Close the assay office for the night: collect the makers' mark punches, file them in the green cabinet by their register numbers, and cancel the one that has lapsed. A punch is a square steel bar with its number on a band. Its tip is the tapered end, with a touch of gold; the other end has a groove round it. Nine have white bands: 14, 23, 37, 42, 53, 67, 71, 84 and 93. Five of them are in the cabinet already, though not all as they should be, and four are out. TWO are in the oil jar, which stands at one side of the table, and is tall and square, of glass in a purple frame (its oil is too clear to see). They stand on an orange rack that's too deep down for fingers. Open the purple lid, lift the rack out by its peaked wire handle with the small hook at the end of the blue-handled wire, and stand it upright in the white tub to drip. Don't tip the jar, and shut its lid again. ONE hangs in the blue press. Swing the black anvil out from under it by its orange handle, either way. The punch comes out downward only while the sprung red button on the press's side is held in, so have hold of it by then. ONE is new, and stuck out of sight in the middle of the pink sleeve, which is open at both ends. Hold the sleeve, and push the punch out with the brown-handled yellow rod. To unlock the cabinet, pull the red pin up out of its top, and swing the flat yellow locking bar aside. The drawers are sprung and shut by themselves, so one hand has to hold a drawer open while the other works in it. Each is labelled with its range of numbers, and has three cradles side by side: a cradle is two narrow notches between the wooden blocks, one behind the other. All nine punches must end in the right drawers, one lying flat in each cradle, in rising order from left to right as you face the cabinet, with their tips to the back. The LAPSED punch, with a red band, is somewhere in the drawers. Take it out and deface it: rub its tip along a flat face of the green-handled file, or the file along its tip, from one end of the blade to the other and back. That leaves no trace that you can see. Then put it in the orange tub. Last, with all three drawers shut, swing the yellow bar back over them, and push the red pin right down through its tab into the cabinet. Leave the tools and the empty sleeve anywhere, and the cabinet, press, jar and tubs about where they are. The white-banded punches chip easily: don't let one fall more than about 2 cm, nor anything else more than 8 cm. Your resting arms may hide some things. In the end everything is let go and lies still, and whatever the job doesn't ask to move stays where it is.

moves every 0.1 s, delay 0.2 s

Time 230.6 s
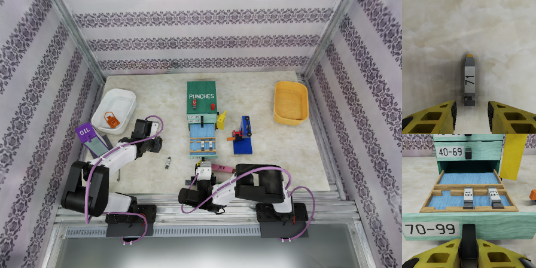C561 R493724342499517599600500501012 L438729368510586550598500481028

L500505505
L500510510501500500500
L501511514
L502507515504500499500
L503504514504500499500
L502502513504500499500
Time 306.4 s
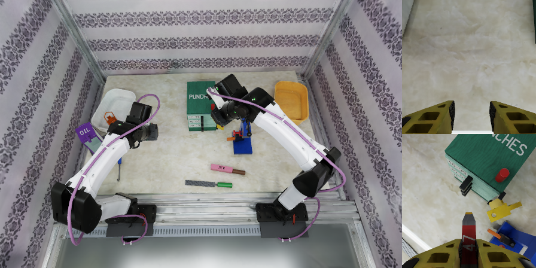C561 R507674367467585542578499563012 L438699365500586551600500500031

R504500492498498499490
R503499493
R502498496
R502497497
R501497498
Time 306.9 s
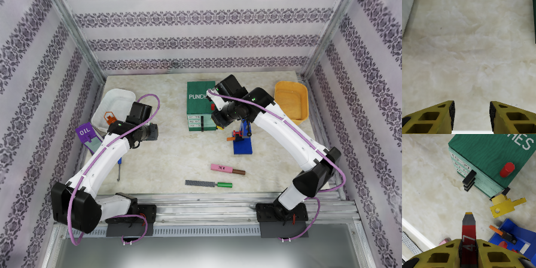C561 R508674365468586538576500565012 L438699365500586551600500500031

R501497498
R501497498
R501498499
hold
R500502500
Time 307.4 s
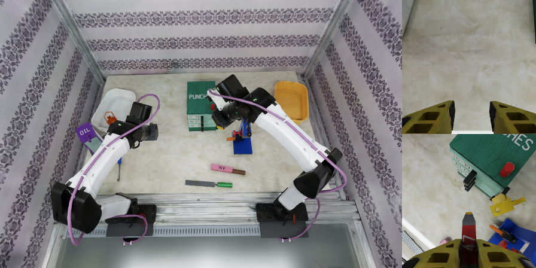C561 R508673364467586539576500565011 L438699365500586551600500501031

R500503500
R500502500
R500503500
R500503500
R500503500
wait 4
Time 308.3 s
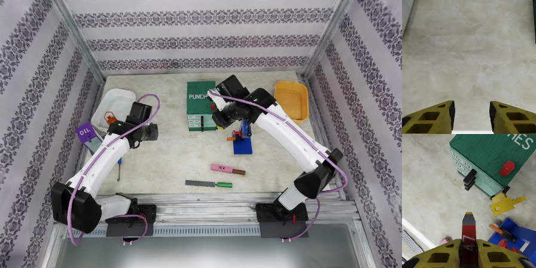C561 R508674364467586539576500565011 L438699365500586551600500500031

L505504492497504505500
L510509484495509509500
L523514476493517513500
L531518471493524516500
L543517468495531518500
L550515467497536518500
L559509469501539517500
L563505472504539515500
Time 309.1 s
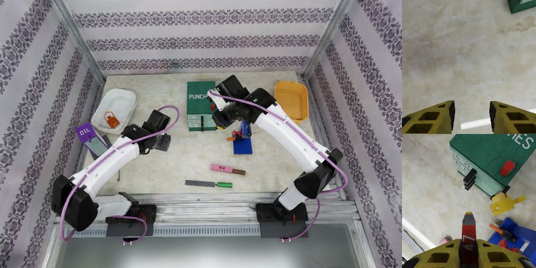C561 R508674364467586539576500565011 L453704355503590544595510472031

L564506470505539514500
L566504470506539513500
L567505466501540511500
L568507463496541509500
L565508461487541509500
